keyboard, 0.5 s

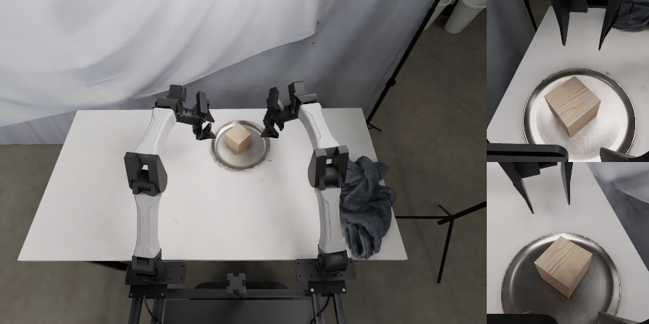R 77 842 619, -82 55 12, 15 2 99, 74. L -135 841 616, 82 55 15, 13 8 -99, 74. Camera 975, -1 88 48, 100 1 0

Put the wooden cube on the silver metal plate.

-
